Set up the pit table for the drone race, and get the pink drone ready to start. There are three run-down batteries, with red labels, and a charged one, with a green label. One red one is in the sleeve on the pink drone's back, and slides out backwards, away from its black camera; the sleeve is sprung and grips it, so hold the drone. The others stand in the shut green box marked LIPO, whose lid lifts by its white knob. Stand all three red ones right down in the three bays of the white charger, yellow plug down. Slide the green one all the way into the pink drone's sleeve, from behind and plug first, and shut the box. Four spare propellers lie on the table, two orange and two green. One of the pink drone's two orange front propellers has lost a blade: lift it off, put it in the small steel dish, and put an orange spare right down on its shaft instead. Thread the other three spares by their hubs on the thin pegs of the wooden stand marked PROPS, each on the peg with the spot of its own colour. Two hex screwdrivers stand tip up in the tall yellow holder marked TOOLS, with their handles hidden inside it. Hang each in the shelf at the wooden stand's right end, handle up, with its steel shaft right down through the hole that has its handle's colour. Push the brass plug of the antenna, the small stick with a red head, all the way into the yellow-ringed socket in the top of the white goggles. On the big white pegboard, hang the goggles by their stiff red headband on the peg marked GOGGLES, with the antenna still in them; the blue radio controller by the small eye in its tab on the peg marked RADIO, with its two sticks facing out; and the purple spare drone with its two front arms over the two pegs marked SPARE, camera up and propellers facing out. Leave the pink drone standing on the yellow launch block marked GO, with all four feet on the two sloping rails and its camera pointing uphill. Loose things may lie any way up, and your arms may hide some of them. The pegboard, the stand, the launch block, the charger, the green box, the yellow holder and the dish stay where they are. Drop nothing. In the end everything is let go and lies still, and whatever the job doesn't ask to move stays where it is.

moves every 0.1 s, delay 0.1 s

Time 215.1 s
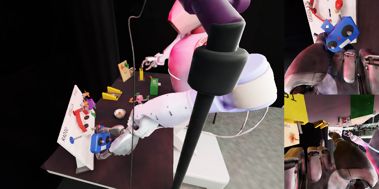C534 R506614532445566449581557487030e604544567 L455614331416539537503572431072e562539320

R504505505508495500500 L498499498505495500500
R506508507511493499500 L497500498508493500500
R506507506510494500500 L497500498507494499500
R505507506509495499505 L497500498506495499500
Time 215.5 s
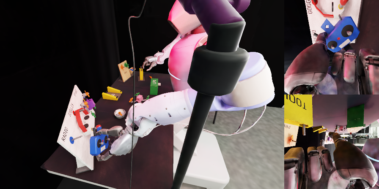C534 R509617534450574455582557503031e605543567 L454614330413536533510579439072e561538321

R506508508510494498505 L497500498507494500500
R506508509510494498500 L497500498507493500500
R504505505506497499500 L498500499504496500500
R504505505505497498500 L498499499504497500500
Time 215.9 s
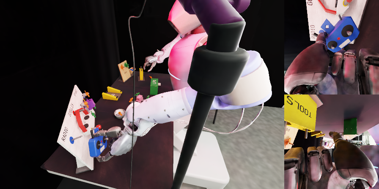C534 R511620537454580460582555515034e605543567 L453614329411534529515583446072e559537321

R505508508507495497500 L498499499506496500500
R505508510509495496500 L497499499507495500500
R504506507507496497500 L497500499505496500500
R504506507506496497500 L497499500505496500500
